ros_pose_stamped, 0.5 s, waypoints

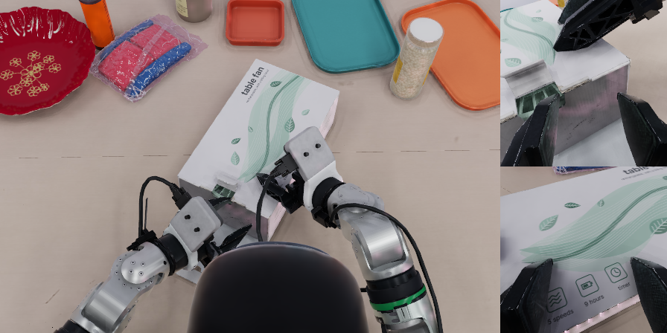R 387 -11 95, 67 60 -43, 67 -74 1, 59. L 312 47 78, 66 -70 -27, -75 -64 -16, 45. Camera -60 14 815, 52 2 -85, 5 -100 1
right_pose: {position: {x: 0.3874, y: -0.0109, z: 0.0947}, orientation: {x: -0.789, y: -0.307, z: -0.497, w: 0.190}}
right_gripper: {position: 0.0587}
left_pose: {position: {x: 0.3118, y: 0.0475, z: 0.0781}, orientation: {x: 0.701, y: -0.376, z: 0.575, w: 0.191}}
left_gripper: {position: 0.0445}

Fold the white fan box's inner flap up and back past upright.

right_pose: {position: {x: 0.3850, y: -0.0188, z: 0.0865}, orientation: {x: -0.802, y: -0.300, z: -0.482, w: 0.185}}
right_gripper: {position: 0.0614}
left_pose: {position: {x: 0.3013, y: 0.0567, z: 0.0793}, orientation: {x: 0.701, y: -0.379, z: 0.572, w: 0.196}}
left_gripper: {position: 0.0444}
